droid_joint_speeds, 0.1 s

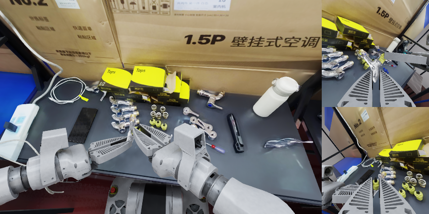R joints -86 -22 -9 -127 52 -55 3, 535 47 139, 60 72 -34, 59 -69 -42, 17. L joints 50 82 70 -114 -90 2 -21, 512 92 93, 50 -79 -36, -62 -61 50, 19. Camera 353 -37 562, 53 5 -85, 5 -100 -2

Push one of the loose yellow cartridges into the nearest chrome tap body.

[0.04, 0.04, -0.04, 0.03, -0.02, 0.00, -0.03, 1.00, 0.00, 0.00, 0.00, 0.00, 0.00, 0.00, 0.01, 1.00]
